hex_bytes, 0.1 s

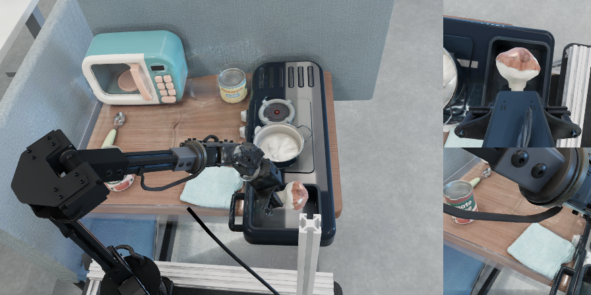R 9 660 381, 39 92 -1, 3 -3 -100, 14. Camera 744, -10 79 60, 99 13 0

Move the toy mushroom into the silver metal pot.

84978B78D81279C77ADBA
